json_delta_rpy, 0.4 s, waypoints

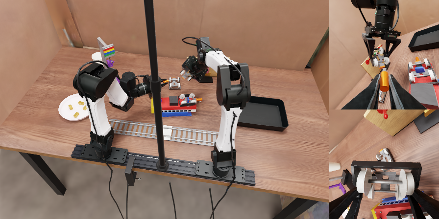R 445 -65 164, 47 40 -79, -25 -80 -55, 64. L 335 41 178, 57 -82 -1, -71 -49 -51, 12. Camera -472 -96 919, 65 11 -75, 17 -99 0

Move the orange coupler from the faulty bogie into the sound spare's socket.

{"right": {"position": {"x": 14.9, "y": -18.1, "z": -13.6}, "rotation": {"roll": -16.4, "pitch": -14.5, "yaw": 8.5}, "grip": 0.26}, "left": {"position": {"x": 0.0, "y": -0.1, "z": -0.2}, "grip": 0.00}}
